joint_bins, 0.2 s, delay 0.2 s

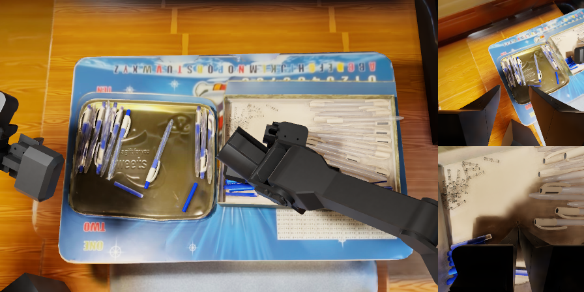R joints 3 116 78 -42 22 67, 283 -78 17, 41 -9 -91, -23 -97 -1, 1. L joints 39 64 74 -66 8 12, 257 296 244, 51 -24 -83, -43 -90 0, 38. Camera 27 29 913, 31 0 -95, 1 -100 0

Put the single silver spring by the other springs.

125 132 147 120 126 113 0 128 128 128 128 128 128 114
